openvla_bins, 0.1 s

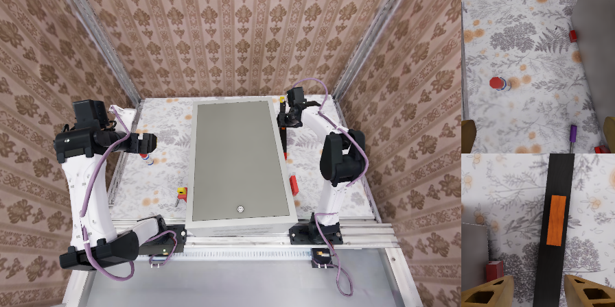R 260 -146 939, -2 4 100, 100 2 2, 36. L -309 -45 660, 10 -10 99, 99 10 -9, 92. Camera 845, -3 -50 -87

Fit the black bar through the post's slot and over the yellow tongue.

128 129 130 127 129 129 98 128 128 128 128 128 128 254
